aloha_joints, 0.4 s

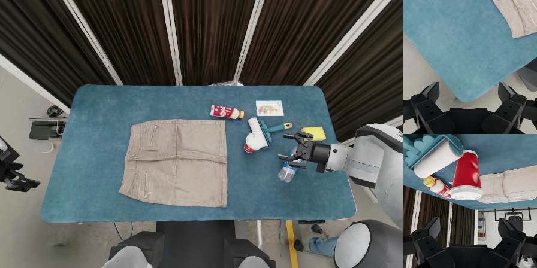R joints -2 20 -32 -127 71 97 -12, 502 -329 183, 30 84 -45, -94 34 0, 85. L joints 27 -20 17 -143 7 123 27, 299 553 277, 0 0 -100, -54 -84 0, 85. Camera 264 -6 884, 35 1 -94, 8 -100 2
[0.472, -0.354, 0.304, -2.495, 0.123, 2.155, 0.477, 1.00, -0.036, 0.347, -0.556, -2.224, 1.237, 1.694, -0.213, 1.00]

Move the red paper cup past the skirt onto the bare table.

[0.471, -0.354, 0.304, -2.495, 0.124, 2.155, 0.476, 1.00, -0.032, 0.491, -0.476, -2.121, 1.268, 1.688, -0.261, 1.00]
